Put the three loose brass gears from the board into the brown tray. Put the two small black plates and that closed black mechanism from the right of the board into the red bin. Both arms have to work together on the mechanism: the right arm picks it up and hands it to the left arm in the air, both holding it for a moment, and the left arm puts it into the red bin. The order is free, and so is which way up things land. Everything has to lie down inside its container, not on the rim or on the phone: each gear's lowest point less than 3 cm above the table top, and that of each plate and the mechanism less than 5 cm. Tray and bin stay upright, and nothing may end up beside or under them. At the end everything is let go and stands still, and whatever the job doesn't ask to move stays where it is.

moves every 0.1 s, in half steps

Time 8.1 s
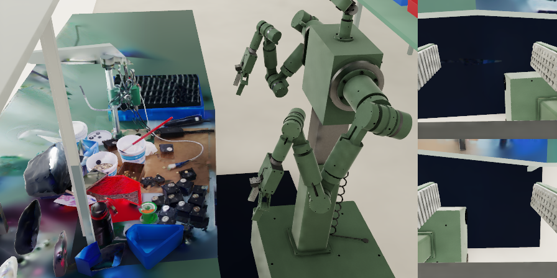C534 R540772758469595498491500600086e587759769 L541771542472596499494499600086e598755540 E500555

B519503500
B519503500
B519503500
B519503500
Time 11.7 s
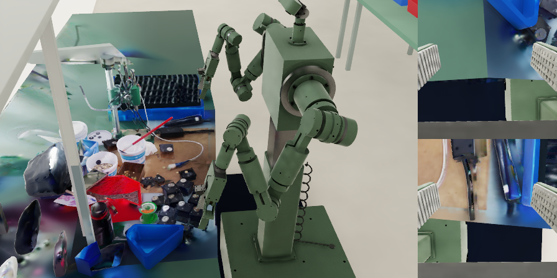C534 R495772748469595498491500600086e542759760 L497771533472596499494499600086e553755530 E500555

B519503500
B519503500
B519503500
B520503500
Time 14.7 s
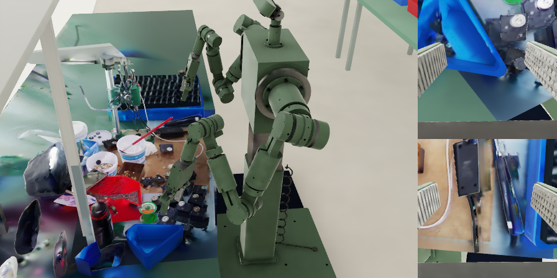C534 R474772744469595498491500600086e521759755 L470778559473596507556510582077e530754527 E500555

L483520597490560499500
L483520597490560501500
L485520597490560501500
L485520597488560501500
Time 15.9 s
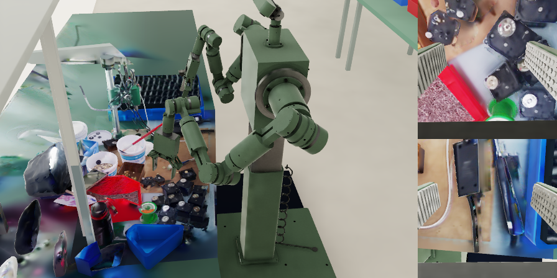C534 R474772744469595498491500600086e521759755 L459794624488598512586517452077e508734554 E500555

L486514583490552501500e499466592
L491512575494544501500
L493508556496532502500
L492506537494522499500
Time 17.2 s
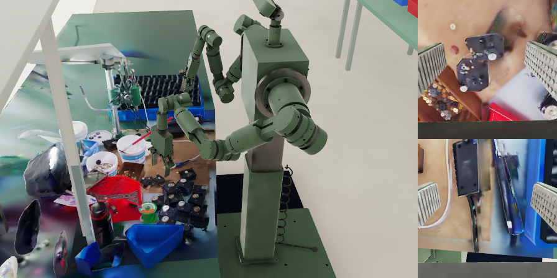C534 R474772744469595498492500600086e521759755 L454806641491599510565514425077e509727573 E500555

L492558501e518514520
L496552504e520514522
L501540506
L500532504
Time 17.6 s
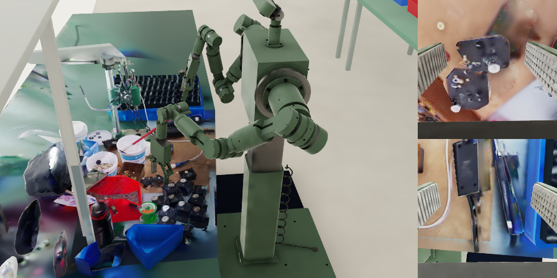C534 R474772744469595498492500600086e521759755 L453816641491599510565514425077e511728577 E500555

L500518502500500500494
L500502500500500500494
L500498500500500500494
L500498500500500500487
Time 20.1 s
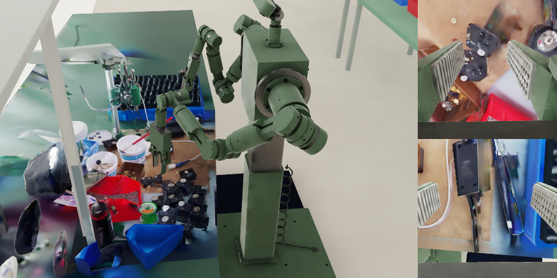C534 R474772744469595498492500600086e521759755 L453798637490599510566514426045e509728572 E500555

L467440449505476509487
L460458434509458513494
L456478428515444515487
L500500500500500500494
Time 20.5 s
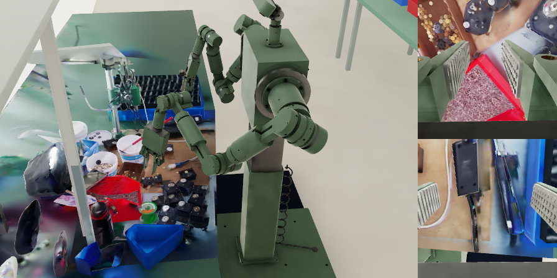C534 R474772744469595498491500600086e521759755 L446790626480597512581524446031e510735563 E500555

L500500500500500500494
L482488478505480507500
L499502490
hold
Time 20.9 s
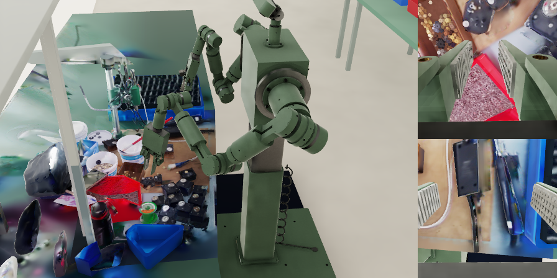C534 R474772744469595498492500600086e521759755 L445790625478597512583526450027e510735563 E500555

hold
hold
L503502506498506502540
L509506513496514502540
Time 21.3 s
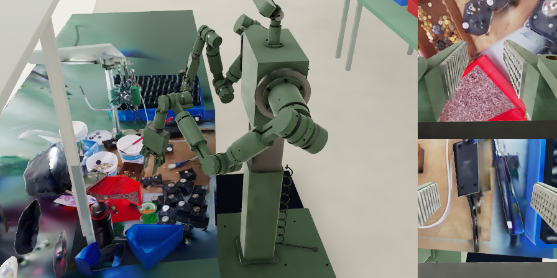C534 R474772744469595498492500600086e521759755 L446790626477597512581525447046e510735563 E500555

L518510524490528503536
L523512530485538507517
L529516537483544506506
L534520543481550506500e517502538
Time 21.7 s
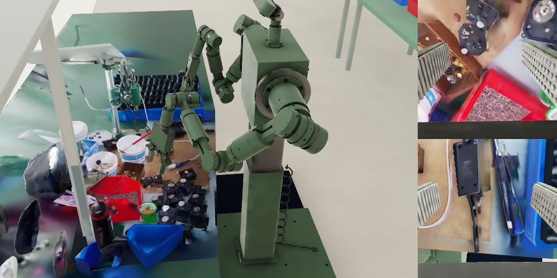C534 R474772744469595498491500600086e521759755 L451793631477597508563522426071e510734566 E500555

L530516541483544506500e522506540
L529514537485536505500
L518510524489528505500
L511506515494518503500e518510520
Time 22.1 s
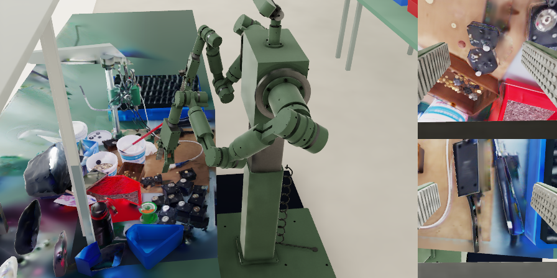C534 R474772744469595498491500600086e521759755 L456796639474596504536514408071e513734572 E500555

L505502507498508502500e518510518
L506500505
hold
hold
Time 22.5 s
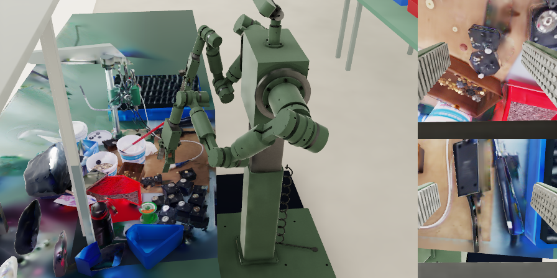C534 R474772744469595498491500600086e521759755 L457797640473596505534514407071e515735575 E500555

hold
L494516501498494498500
L489532505496488498500
L485548509494486497500
L483564508494484497500e515476550
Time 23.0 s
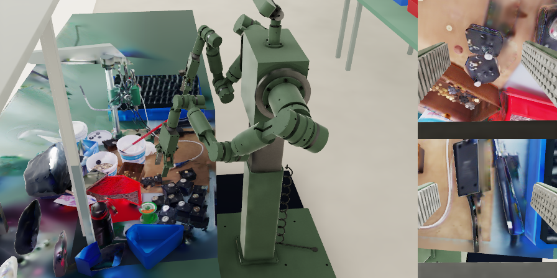C534 R474772744469595498491500600086e521759755 L454806641475597499543511410071e516732579 E500555

L486556503496490498500e515488534
Re500498500 L498528502e497490508
L494524499
Re500498500 L494520499e496496500
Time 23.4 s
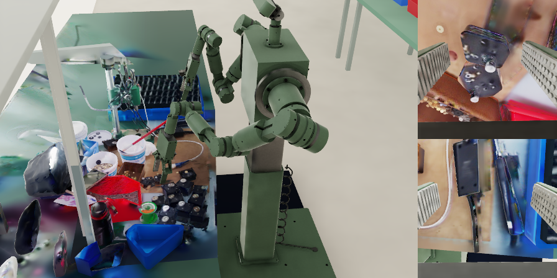C534 R474772744469595498491500600086e521759755 L452814641476597498545509411071e517730582 E500555

L496518498
Re500498500 L496514500e494494497
L496516500
L494512497500500500494
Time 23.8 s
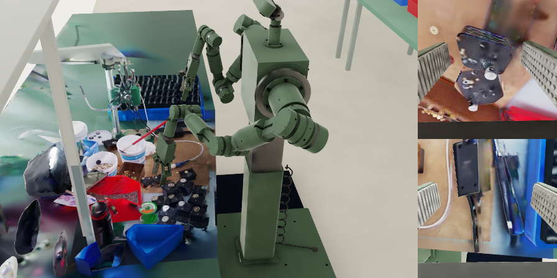C534 R474772744469595498491500600086e521759755 L451817641476597498545509411071e516729582 E500555

L500502500500500500494
L500500502500500500494
L500500500500500500487
L500498500500500500487
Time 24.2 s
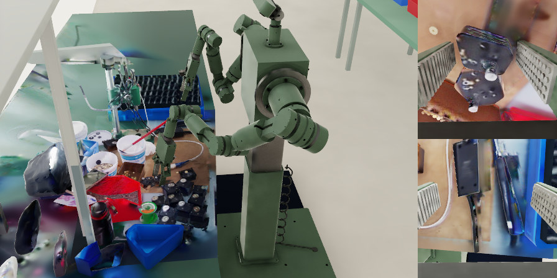C534 R474772744469595498491500600086e521759755 L451818641476597498545509411056e516729582 E500555

L500498500500500500487
L500498500500500500487
L500500500500500500487
L500500500500500500487
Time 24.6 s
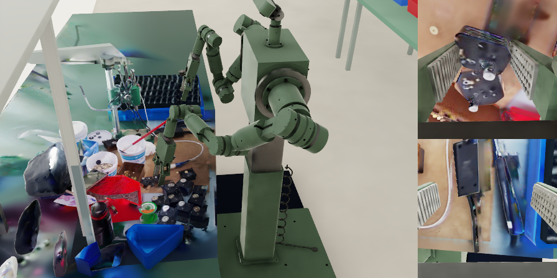C534 R474772744469595498491500600086e521759755 L451818641476597498545509411047e516729582 E500555

L500500500500500500494
L500500500500500500494
L504484498500500500494
L506468497500500500504
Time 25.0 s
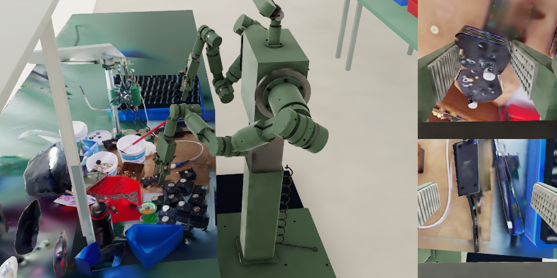C534 R474772744469595498491500600086e521759755 L452815641476597497545509411047e516730582 E500555

L509450495
L513438493e512516499
L511450495e515514507
L510466499
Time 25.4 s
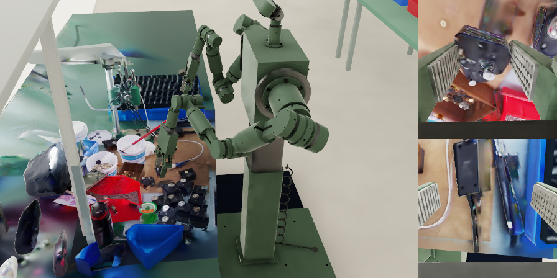C534 R474772744469595498491500600086e521759755 L454804639476597497545509411047e517732581 E500555

L504484498
L500496500
hold
hold
L497484494
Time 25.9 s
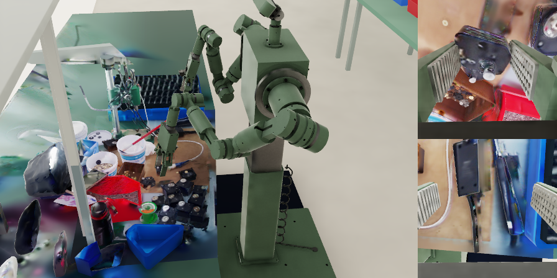C534 R474772744469595498491500600086e521759755 L454802639476597498545509411047e517732581 E500555

L493468487
L481452470504488502500
L472442455510476503500
L467460447516460505500
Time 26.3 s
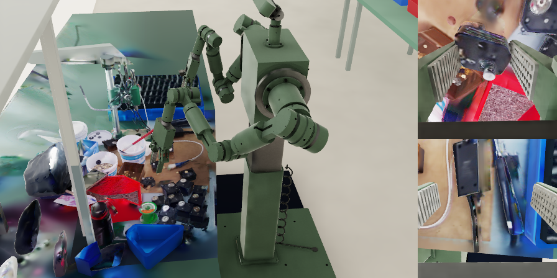C534 R474772744469595498492500600086e521759755 L450793631474597499557514419047e515733577 E500555

L463478440519446508500
L468484439522444506500
L467486441522444506500
L459490444521444508500e498518462
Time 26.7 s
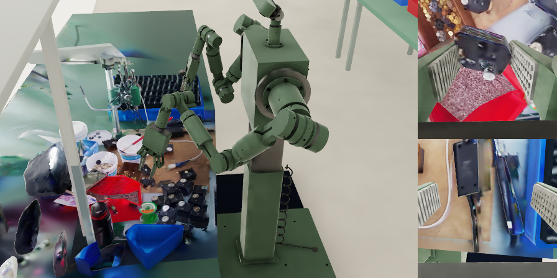C534 R474772744469595498492500600086e521759755 L441789619468595503584529455047e517739571 E500555

L451492447521444508500e494510461
L430496449519444508500
L416504458522444506500
L406514471520452506500
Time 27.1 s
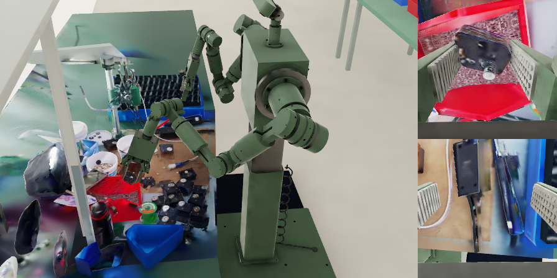C534 R474772744469595498491500600086e521759755 L425789609462592503592538499047e514738566 E500555

L397524480516458505500
L423538487510472503500e465458489
L446552493504486502500e471466485
L462554494
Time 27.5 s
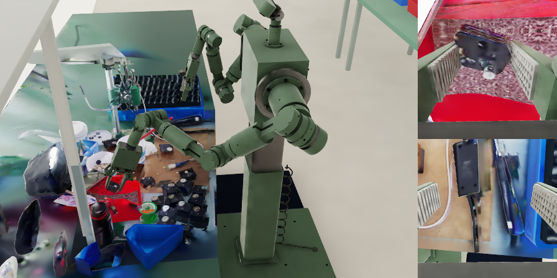C534 R474772744469595498491500600086e521759755 L409799607459591502590540518047e508730566 E500555

L474552500
L482542500
L486532499
L492514499
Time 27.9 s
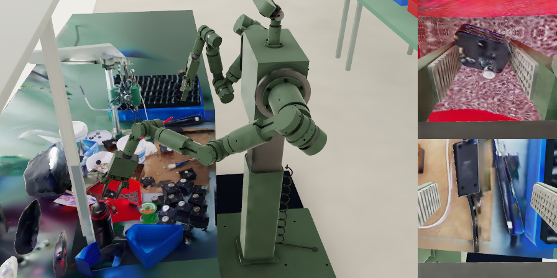C534 R474772744469595498491500600086e521759755 L405808607459591502590540518047e506726567 E500555

hold
hold
hold
L500500502500500500514
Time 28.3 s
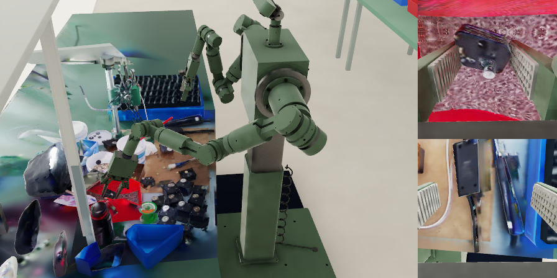C534 R474772744469595498491500600086e521759755 L405808607459591502590540518048e506726567 E500555

L500500502500500500514
L500498500500500500511
hold
hold
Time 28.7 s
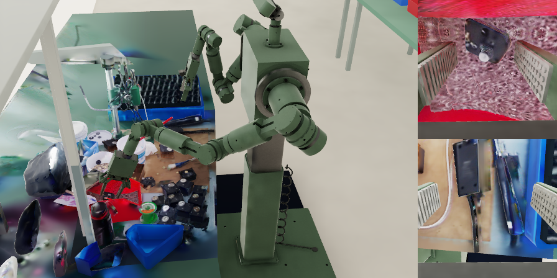C534 R474772744469595498491500600086e521759755 L405808607459591502590540518058e506726567 E500555

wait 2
L506484499
L512470499
L524450500
L532430499
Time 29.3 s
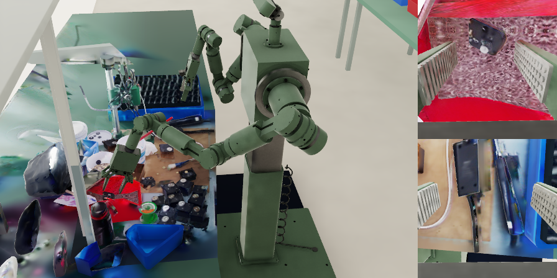C534 R474772744469595498491500600086e521759755 L409799607459591502590540519058e508730565 E500555

L547432511494522499500e504520476
L560436524488544499500e503518472
L556460527486550499524
L549482533486554499524
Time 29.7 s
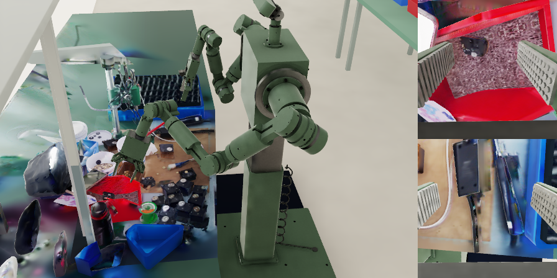C534 R474772744469595498491500600086e521759755 L421788612461592506591539485070e509733561 E500555

L545494532484556498518
L541498532484556498506
L537504532484554500500
L537506534484554500500
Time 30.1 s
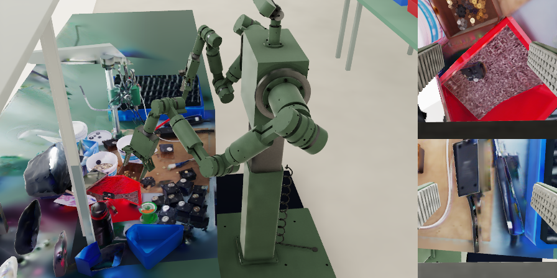C534 R474772744469595498491500600086e521759755 L431788619466593511575534443081e508734559 E500555

L535510533482554498500
L531514533482554498500
L529516535484554500500
L527516535484556500500e506496525
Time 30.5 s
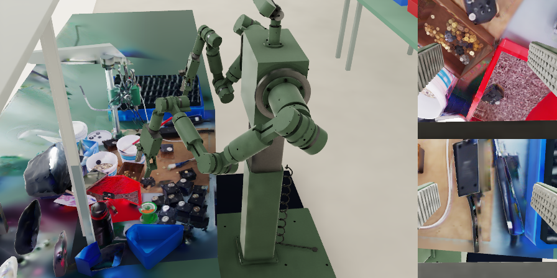C534 R474772744469595498491500600086e521759755 L438792627471595511543524413081e507731561 E500555

L527518533484556498500e507496533
L531518535484554498500
L525516531486546499500
L520512526488538499500
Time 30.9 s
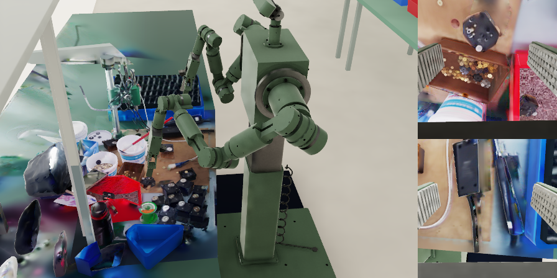C534 R474772744469595498491500600086e521759755 L444796633477597511507512401081e507729566 E500555

L514508517492528501500e511500527
L509504511494518501500e516508524
L507504507498508498500
hold
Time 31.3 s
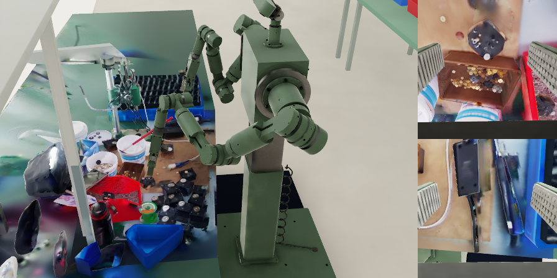C534 R474772744469595498491500600086e521759755 L445797636478597510495509401081e509729570 E500555

hold
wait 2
L496516504496498502500
L493532505490496501500
L491550507488494499500
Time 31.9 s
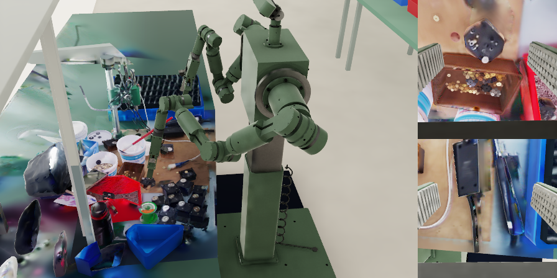C534 R474772744469595498491500600086e521759755 L444803636477597505497504400081e509727573 E500555

L485564509488492501500
L487558505492496501500e516482546
Re500498500 L496524502e508496517
L498526502
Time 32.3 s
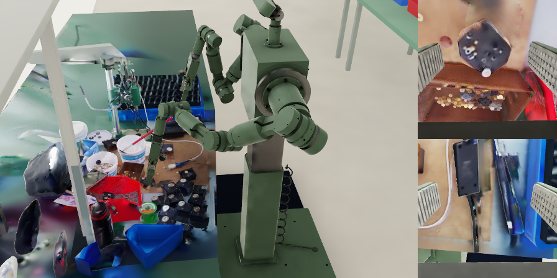C534 R474772744469595498491500600086e521759755 L442813637477597500500499400081e511723581 E500555

Re500498500 L494522499e496490502
Re500498500 Le493494493
L496512500
Re500498500 L496512500e498492504
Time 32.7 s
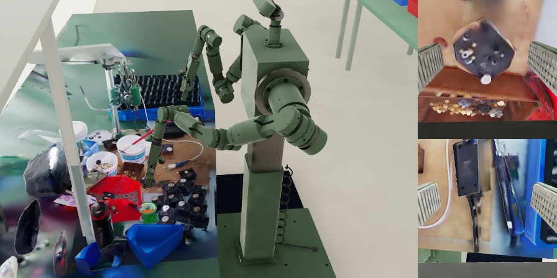C534 R474772744469595498491500600086e521759755 L441816637477597500500499400081e510721582 E500555

Re500498500 Le494494495
L496514500
L496514500500500500494
L500502500500500500494
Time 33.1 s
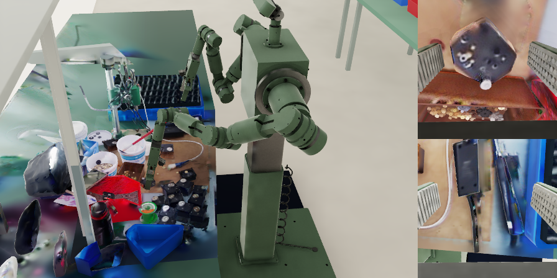C534 R474772744469595498491500600086e521759755 L441818637477597500500499400079e510719583 E500555

L500498500500500500494
L500498500500500500487
L500500500500500500487
L500500500500498500487
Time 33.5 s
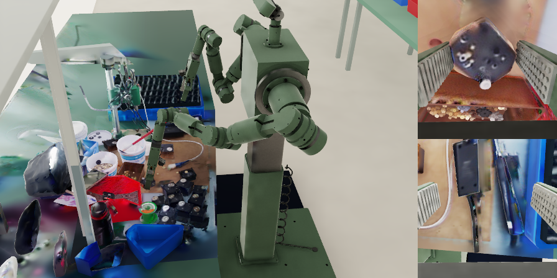C534 R474772744469595498491500600086e521759755 L441818637477597499500499400060e510719583 E500555

L500498500500500500487
L500498500500500500487
L500500500500500500487
L500500500500500500487
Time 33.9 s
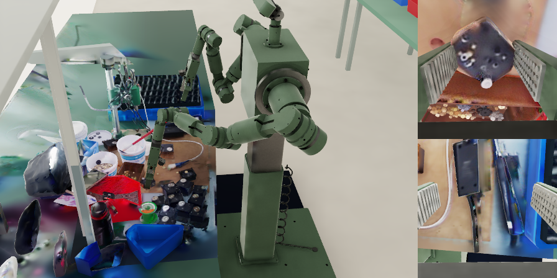C534 R474772744469595498491500600086e521759755 L440818637477597499500499400053e510719583 E500555

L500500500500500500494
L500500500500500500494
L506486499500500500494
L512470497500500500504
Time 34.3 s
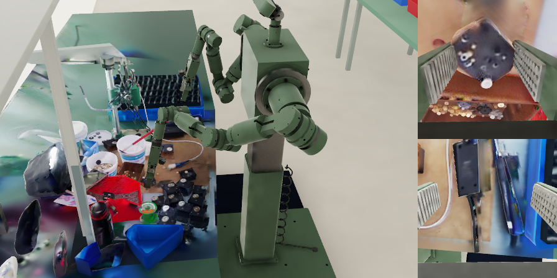C534 R474772744469595498491500600086e521759755 L442816637477597499500499400053e510721581 E500555

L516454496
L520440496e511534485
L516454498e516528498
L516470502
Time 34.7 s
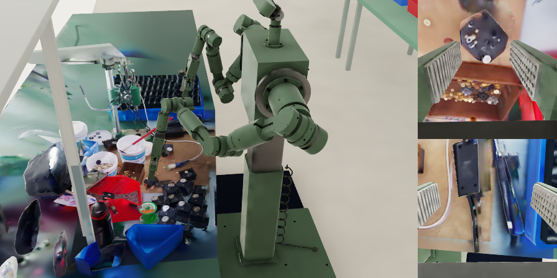C534 R474772744469595498491500600086e521759755 L445806636477597499500499400050e511726578 E500555

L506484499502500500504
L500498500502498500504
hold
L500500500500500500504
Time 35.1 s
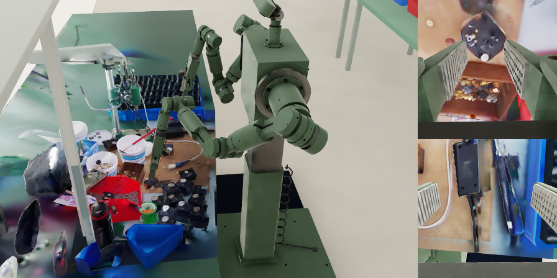C534 R474772744469595498491500600086e521759755 L446804636477597500500500400039e511727577 E500555

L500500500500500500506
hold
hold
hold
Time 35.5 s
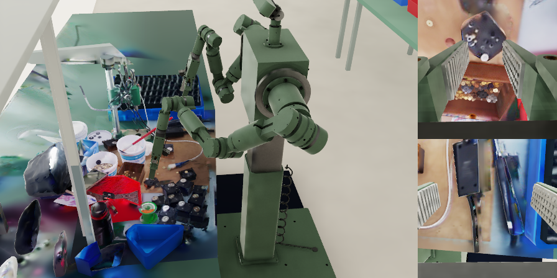C534 R474772744469595498491500600086e521759755 L446804636477597500500500400035e511727577 E500555

hold
L500500500500500500540
L500500500500500500540
L500498500500500500537
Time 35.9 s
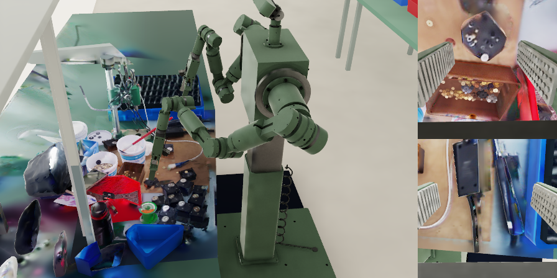C534 R474772744469595498491500600086e521759755 L446804636477597500500500400069e511727577 E500555

L500498500500500500519
L500500500500500500508
hold
hold
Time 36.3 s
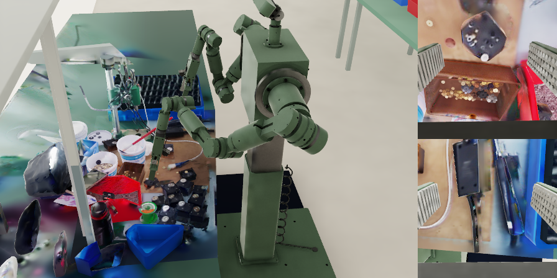C534 R474772744469595498491500600086e521759755 L446804636477597500500500400081e511727577 E500555

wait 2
L502512500
L504524502
L504534502500498502500
L500542502e521518512
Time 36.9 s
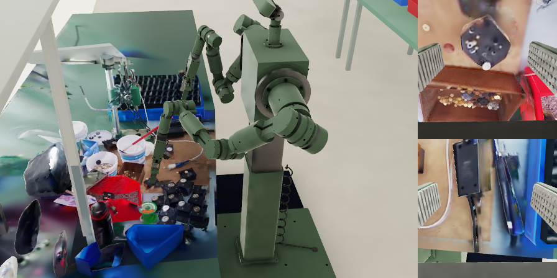C534 R474772744469595498491500600086e521759755 L446810636476597500501500400081e513729577 E500555

L498542500e519512516
L498538502
L494530499
L494522497
